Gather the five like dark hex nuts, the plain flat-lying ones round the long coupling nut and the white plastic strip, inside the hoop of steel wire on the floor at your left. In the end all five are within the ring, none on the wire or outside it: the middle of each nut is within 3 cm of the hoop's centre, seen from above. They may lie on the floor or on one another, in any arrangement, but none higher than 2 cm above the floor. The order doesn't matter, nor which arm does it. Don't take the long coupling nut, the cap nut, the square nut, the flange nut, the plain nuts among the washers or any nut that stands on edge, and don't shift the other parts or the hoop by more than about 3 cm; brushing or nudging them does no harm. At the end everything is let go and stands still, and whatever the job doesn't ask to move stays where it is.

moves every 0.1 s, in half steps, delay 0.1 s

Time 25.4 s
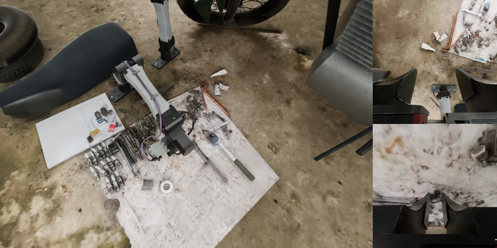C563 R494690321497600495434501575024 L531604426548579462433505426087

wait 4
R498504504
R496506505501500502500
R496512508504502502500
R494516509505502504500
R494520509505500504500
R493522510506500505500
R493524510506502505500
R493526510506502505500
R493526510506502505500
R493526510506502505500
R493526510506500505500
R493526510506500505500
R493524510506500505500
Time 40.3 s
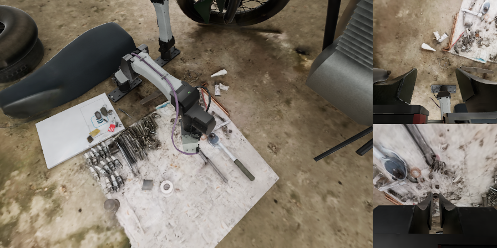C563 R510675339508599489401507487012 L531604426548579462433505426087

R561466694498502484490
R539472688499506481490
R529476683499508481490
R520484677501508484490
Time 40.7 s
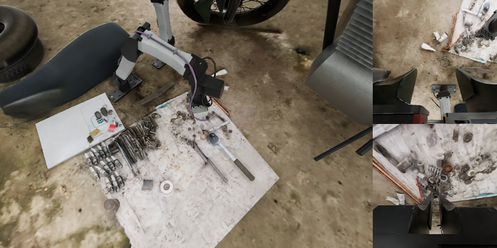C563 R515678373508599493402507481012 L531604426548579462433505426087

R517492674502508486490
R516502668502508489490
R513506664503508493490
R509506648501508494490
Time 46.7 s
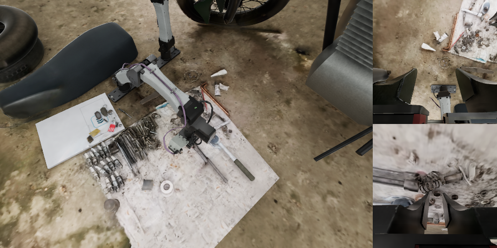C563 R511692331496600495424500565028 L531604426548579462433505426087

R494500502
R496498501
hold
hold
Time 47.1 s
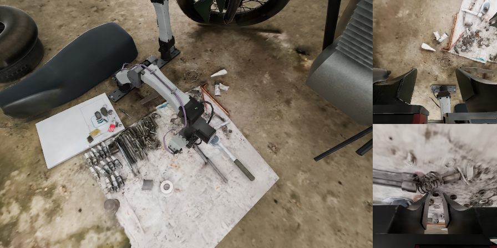C563 R510692332495600496424499565028 L531604426548579462433505426087

hold
hold
hold
hold
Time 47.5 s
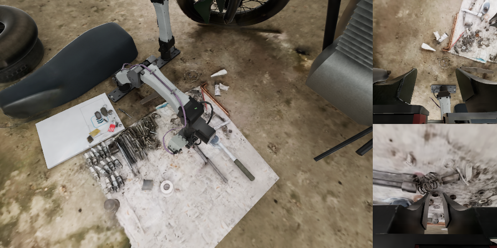C563 R510692331495600496424499565028 L531604426548579462433505426087

hold
hold
R503502500500500500472
R501502502500500500472
R501502502500500500485
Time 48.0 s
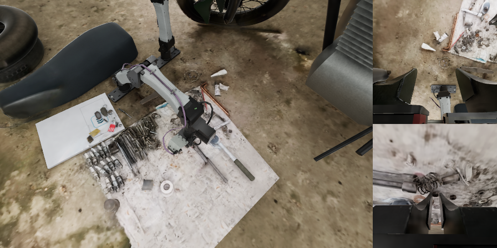C563 R510692331495600496424499565012 L531604426548579462433505426087

R501500502500500500489
R504484499498500497489
R507468495494500495489
R510442493490500490490
R513416491487500485490
R519388499482496478490
R526360506477494475490
R539364546479486473490
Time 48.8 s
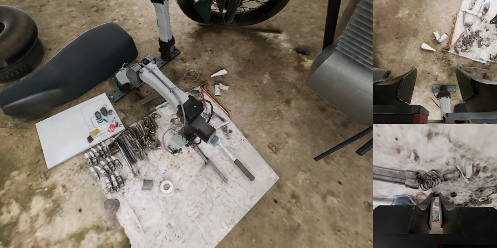C563 R511685330500600493424505565012 L531604426548579462433505426087

R546388583482478478490
R553432641490464485490
R559462671492456489490
R552476684492454486490
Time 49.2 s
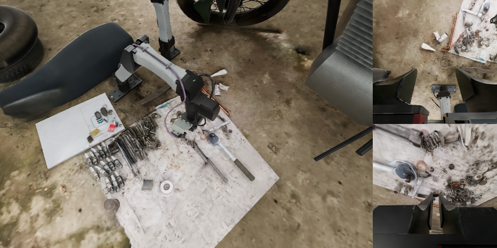C563 R516674345505599490417510555012 L531604426548579462433505426087

R543474683491454484490
R529476676492454481490
R521480671493454480490
R508494668496454483490
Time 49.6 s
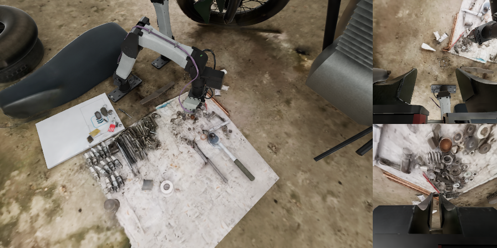C563 R519676381506600492404508528012 L531604426548579462433505426087

R504502666497454485490
R502508663499454488490
R500512659500454490490
R497512644500458493490
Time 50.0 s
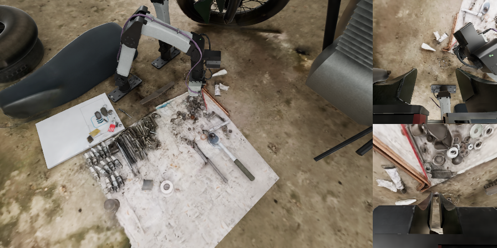C563 R516681409505600494400506502012 L531604426548579462433505426087

R490518632499462496490
R487526600499470498490
R486538574500478503490
R489546540499488506490
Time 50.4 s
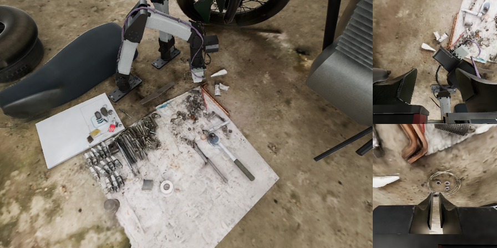C563 R514683428505600496402505483012 L531604426548579462433505426087

R491546521499492506490
R494540509498496504490
R496534505500498503490
R498526504
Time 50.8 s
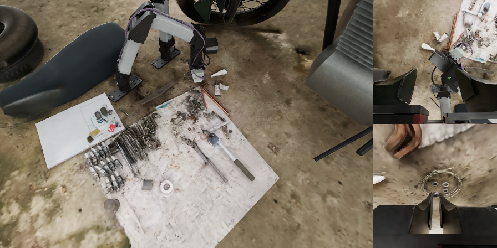C563 R512689430500600495402499481012 L531604426548579462433505426087

R500522503500498500490
R501516504
R501512504
R502510506
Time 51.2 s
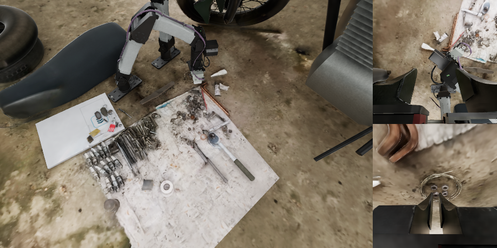C563 R512691430498600494402497481012 L531604426548579462433505426087

R503506505
R502506503
R501504504
hold
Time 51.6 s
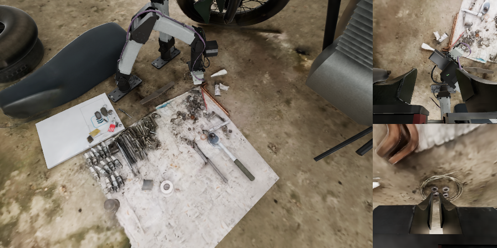C563 R512692430499600495402498481012 L531604426548579462433505426087

hold
R500496503
R500496503
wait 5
R499498498499500498514
R500498500500500500509
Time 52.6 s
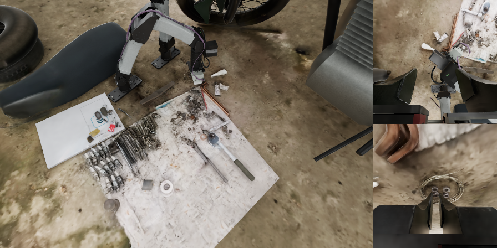C563 R512692430500600495402499481013 L531604426548579462433505426087

R504482499501500494507
R510462500502500489500
R516442498503500483500
R520424501504500478500
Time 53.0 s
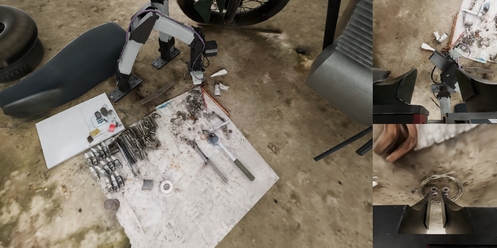C563 R512690430502600495402501480021 L531604426548579462433505426087

R526424482504508478500
R531432464503514480500
R540452418501528487508
R548466378501542492508
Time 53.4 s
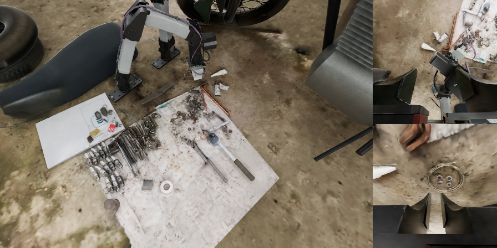C563 R514682429510599497402509482022 L531604426548579462433505426087

R552472338501556494506
R548476319500564497500
R528488314501566502500
R509502312503566508500
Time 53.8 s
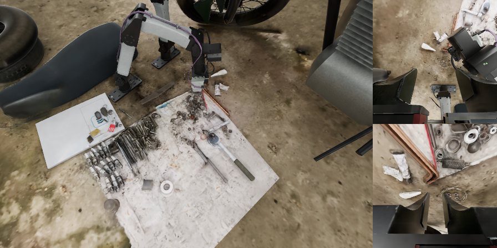C563 R523677400515599493402516514028 L531604426548579462433505426087

R485512312505566511500
R472512312504566509500
R450518318505564511500
R439524323506564513500
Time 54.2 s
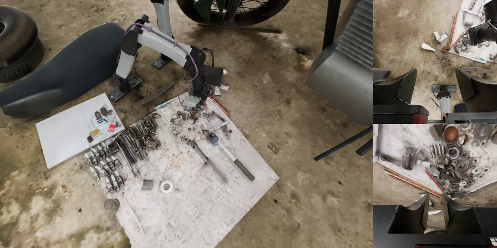C563 R520678369511599490412514546028 L531604426548579462433505426087

R428532343509560513500
R424538361509556513500
R431540399509544513500
R444540427509536513500
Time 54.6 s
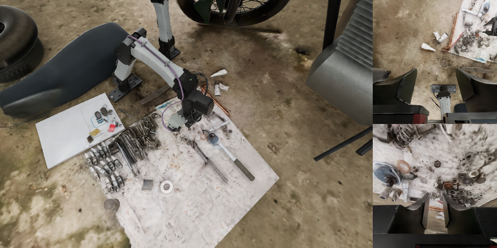C563 R509682345504599491429510570028 L531604426548579462433505426087

R461542459509524513500
R472542478509516513500
R481536491509510513500
R485534496508508511500
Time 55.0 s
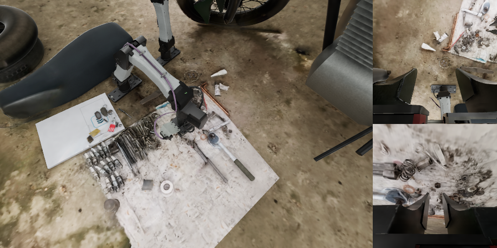C563 R505687341500600493434505575028 L531604426548579462433505426087

R486528498507506510500
R488520496507506510500
R488518496506506508500
R489520495506506508500
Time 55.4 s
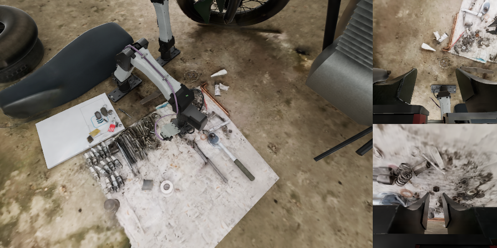C563 R505690341498600495434503575028 L531604426548579462433505426087

R489518495506506508500
R489516495506506508500
R489514495505506507500
R491510494505506507500
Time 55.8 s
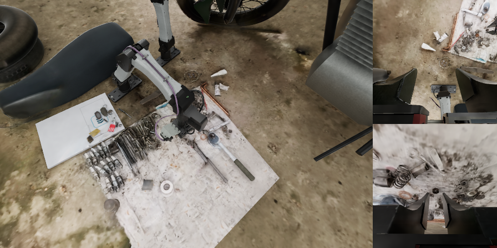C563 R505690341498600495434502575028 L531604426548579462433505426087

R491510494505506507500
R491510494505506507500
R489508495505506507500
R489504495503504505500
